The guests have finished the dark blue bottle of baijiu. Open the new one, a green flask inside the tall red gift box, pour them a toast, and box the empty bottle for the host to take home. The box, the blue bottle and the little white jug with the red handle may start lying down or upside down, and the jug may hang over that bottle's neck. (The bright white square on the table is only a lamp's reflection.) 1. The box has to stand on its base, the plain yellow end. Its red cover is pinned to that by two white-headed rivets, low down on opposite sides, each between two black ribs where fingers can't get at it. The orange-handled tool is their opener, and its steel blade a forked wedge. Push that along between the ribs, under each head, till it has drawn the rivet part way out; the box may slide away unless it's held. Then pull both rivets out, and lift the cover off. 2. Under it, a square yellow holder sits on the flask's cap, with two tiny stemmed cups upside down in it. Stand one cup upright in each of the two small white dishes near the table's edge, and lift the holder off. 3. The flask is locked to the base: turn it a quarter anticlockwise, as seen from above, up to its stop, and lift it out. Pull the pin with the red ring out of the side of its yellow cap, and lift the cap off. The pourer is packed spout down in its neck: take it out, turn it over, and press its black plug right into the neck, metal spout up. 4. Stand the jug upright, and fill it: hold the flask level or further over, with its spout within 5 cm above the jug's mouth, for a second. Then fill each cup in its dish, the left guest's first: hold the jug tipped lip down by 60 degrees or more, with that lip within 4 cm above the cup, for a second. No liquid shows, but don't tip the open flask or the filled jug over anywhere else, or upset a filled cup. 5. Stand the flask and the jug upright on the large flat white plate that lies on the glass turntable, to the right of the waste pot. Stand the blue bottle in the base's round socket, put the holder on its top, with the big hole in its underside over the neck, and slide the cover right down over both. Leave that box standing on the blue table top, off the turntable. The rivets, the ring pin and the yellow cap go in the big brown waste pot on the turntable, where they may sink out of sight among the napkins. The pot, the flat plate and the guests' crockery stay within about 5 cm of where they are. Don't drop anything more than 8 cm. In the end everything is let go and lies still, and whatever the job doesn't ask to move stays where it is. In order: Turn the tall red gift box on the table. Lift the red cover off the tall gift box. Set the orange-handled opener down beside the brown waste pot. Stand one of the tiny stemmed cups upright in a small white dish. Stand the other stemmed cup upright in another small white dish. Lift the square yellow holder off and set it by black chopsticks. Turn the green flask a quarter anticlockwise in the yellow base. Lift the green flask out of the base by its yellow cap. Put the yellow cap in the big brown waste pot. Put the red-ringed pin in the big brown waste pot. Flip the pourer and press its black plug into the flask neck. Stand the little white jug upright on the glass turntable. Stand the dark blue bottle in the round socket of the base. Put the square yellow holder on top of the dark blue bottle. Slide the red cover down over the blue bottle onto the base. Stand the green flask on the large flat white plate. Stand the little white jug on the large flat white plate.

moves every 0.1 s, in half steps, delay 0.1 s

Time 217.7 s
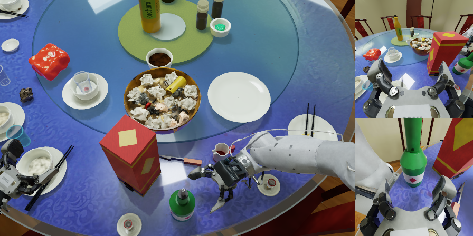C559 R510707307415518450449500586111e597636299 L417663324556500583583500444126e393644196

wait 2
R480508490
R465516483
R467516479
R473512483
R474510485
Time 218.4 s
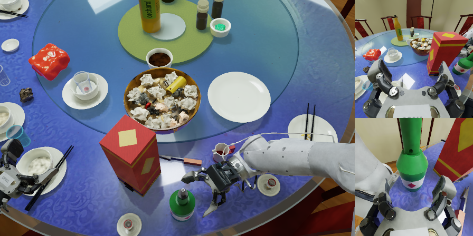C559 R504709305415518451450500586111e594637300 L417662324556500583583500444126e393644196

R479508484
R484506489e475498503
R487504491e473496501
R489506492
R489504492
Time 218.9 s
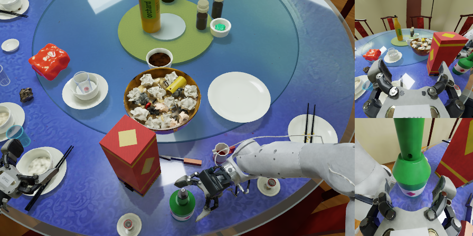C559 R499711302415517450450500586111e589637300 L417662324556500583583500444126e393644196

R489504492
R487504491
R491504494500498502460
R497502495500498502460e488500500
R500502500500500500460e490496500
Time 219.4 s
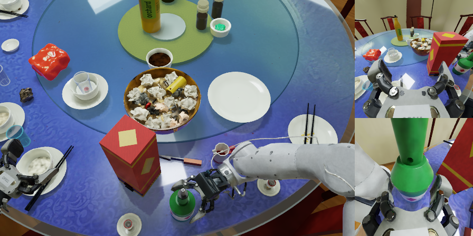C559 R497711300415516450449500586079e587637300 L417662324556500583583500444126e393644196

R502502502502500498460
R502502502502500498460
R500502502500500498460
R500502500500500500460
hold
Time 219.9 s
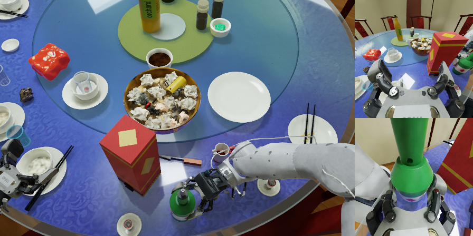C559 R497711300415517450449500586079e587635299 L417662324556500583583500444126e393644196

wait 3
R504476501
R506452503500502498490
R528450514503514494490
R549466522506524491490
R565482523507528487490
R567486523509528487490
